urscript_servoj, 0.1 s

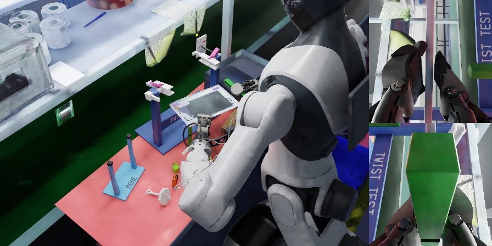R joints -40 -19 -4 -118 -135 33 -2, 308 -62 231, 43 90 2, -2 -1 100, 11. L joints 103 -21 -58 -120 141 32 9, 295 128 232, 56 -83 0, -1 -1 -100, 7. Camera -311 890 1140, 49 -52 -69, -73 -69 0
servoj([-0.7011, -0.3293, -0.0679, -2.0666, -2.3501, 0.5733, -0.0399]) # right
rq_move(232) # right
servoj([1.8034, -0.3623, -1.0141, -2.0973, 2.4574, 0.5583, 0.1585]) # left
rq_move(240) # left

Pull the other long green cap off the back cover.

servoj([-0.7042, -0.3144, -0.0705, -2.0677, -2.3453, 0.5837, -0.0512]) # right
rq_move(255) # right
servoj([1.8057, -0.3535, -1.0169, -2.0931, 2.4502, 0.5674, 0.1630]) # left
rq_move(255) # left
